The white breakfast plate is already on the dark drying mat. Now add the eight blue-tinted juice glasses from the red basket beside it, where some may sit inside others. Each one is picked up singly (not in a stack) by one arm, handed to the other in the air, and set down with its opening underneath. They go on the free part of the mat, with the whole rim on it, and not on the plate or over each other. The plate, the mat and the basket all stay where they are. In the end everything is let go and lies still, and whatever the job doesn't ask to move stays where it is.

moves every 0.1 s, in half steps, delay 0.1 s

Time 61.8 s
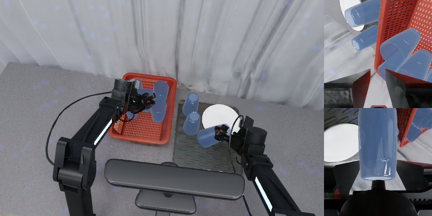C561 R565714344476561575417446517062 L493712376557570543422563501023

R558516500503500451490 L488542515493496547500
R558518498501502454490 L487544513495496547500
R558520498499502454490 L485544512495494547500
R554526498499502456490 L485542512495494545500
R548528501502502460490 L485540512494494543500
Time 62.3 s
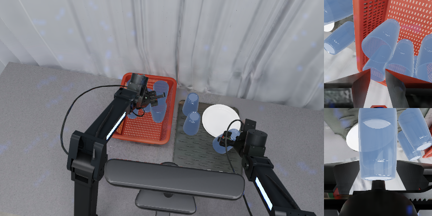C561 R578721342501569572403483518062 L493718383526585546405530498023

R533514507505500473490 L486534503493496531500
R523508510506500483490 L486530499493498525500
R517510512507500487490 L488524499494498521500
R517516508507502487490 L488526499494496521500
R515508510507502489490 L492524497494498517500
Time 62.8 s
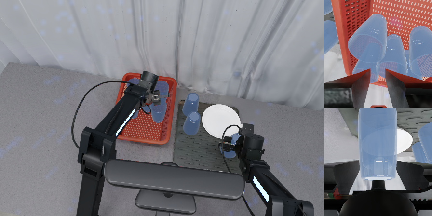C561 R583728340511570571402497518062 L491721386510588546401513496023

R511502513507500493490 L493522495494498515500
R507500513508500497490 L489520493493498513500
R505502512508500497490 L489520493495498511500
R505502512508500497490 L491520493495498511500
R505502512508500497490 L493520495495498511500
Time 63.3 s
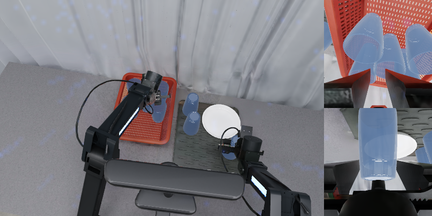C561 R584731341513570571402500518062 L491722386505589546400507496023

R505500512508502499490 L493520495493500509500
R505494512508502499490 L491518493493500507500
R505488512508502499490 L491518491495498507500
R505486510508502499490 L493518491494498505500
R505488510506502497490 L491518491494498505500
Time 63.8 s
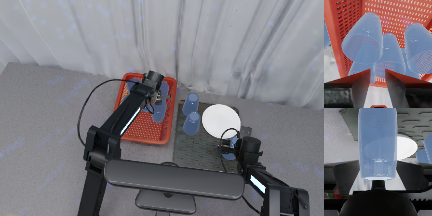C561 R584733341513569571401500517062 L491723387502589546400505496023

R505488510506502497490 L495512492
R503490508 L496508496
R501490508 L498504498
R500494504
R500496502
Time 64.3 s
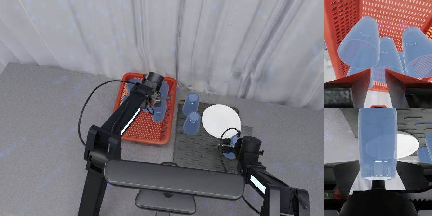C561 R584732342514567572402501518062 L490725386501590544400503495023

hold
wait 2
R500508500 L500520500
R500514500 L500536500
R500518500 L502540502
R500514498 L502524504
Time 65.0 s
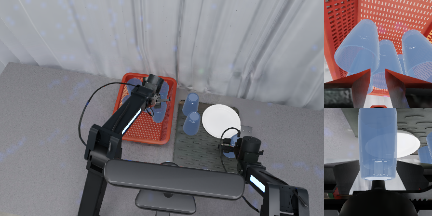C561 R584733342514567573402501518062 L490730385500590543400502495023

R500512498 L502516504
R500512498 L502518504
R500512498 L500518502
R500512498 L500518502
R500512496 L502516504
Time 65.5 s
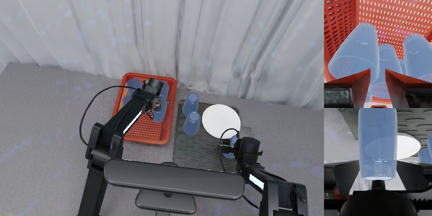C561 R584735342514567573402501518062 L490734385500590543400503495023

R500512496 L502516504
R500510496 L500516502
R500508498 L500510500
R500508496 L500506502
R498506496
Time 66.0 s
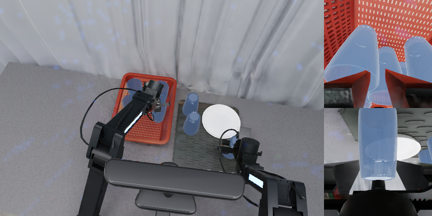C561 R584736342514567573402501518062 L490737385500590543400503495023

R498506498
R500506498
R500506496
R500504498
R500502498500498500522 L500500500500500500477
